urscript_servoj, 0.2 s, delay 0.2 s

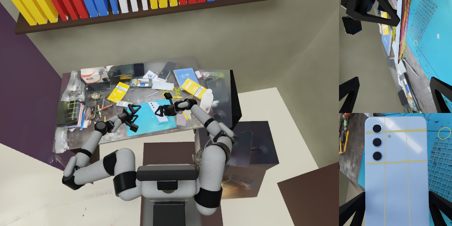R joints -32 21 -42 -82 81 53 2, 478 57 85, 13 74 -66, 37 -66 -65, 75. L joints 6 70 -5 -117 -44 -33 -5, 457 191 147, 59 -70 -39, -21 33 -92, 88. Camera -117 -20 1213, 47 2 -88, -1 -100 -2
servoj([-0.5662, 0.3602, -0.7325, -1.4376, 1.4175, 0.9187, 0.0277]) # right
rq_move(41) # right
servoj([0.1068, 1.2171, -0.0838, -2.0501, -0.7664, -0.5751, -0.0874]) # left
rq_move(4) # left

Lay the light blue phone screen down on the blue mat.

servoj([-0.6332, 0.3150, -0.8905, -1.4160, 1.1987, 0.8409, 0.0870]) # right
rq_move(155) # right
servoj([0.1206, 1.3144, -0.0507, -2.0869, -0.7303, -0.5506, -0.1055]) # left
rq_move(0) # left
